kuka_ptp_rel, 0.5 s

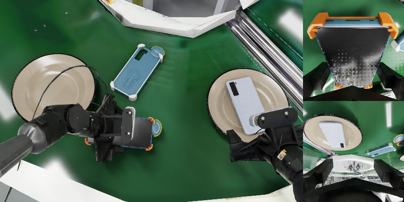R joints 13 63 -42 13 33 -17, 280 -197 192, 62 26 -74, -40 92 -1, 83. L joints -25 92 -46 -35 32 93, 279 103 62, 24 -42 -87, 97 5 24, 79. Camera 11 8 871, 41 3 -91, 14 -99 3

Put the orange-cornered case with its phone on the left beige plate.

R: GRIP(83.8)
L: PTP_REL {A1 -4.52, A2 -6.33, A3 3.73, A4 10.43, A5 -13.84, A6 1.11}
L: GRIP(67.2)
